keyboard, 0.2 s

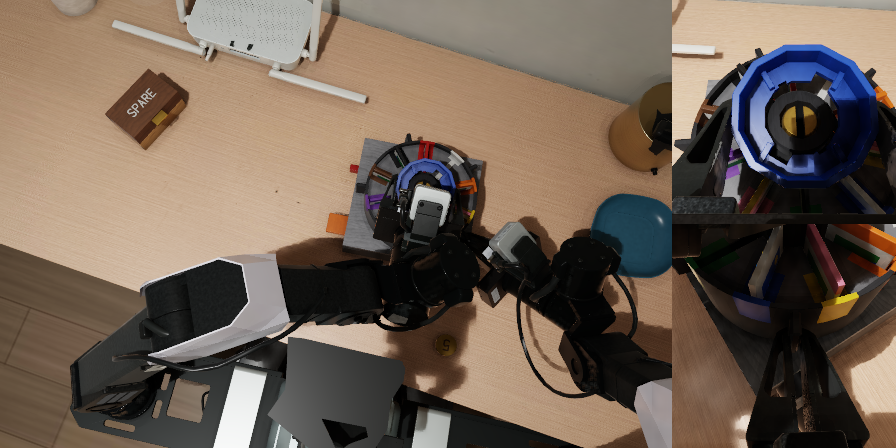R 190 833 163, -62 50 60, 70 0 72, 6. L 120 781 225, 21 40 89, 97 0 -23, 79. Camera 929, 0 98 22, 100 0 0

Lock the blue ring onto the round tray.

R> x6 L> w2 k1 x41
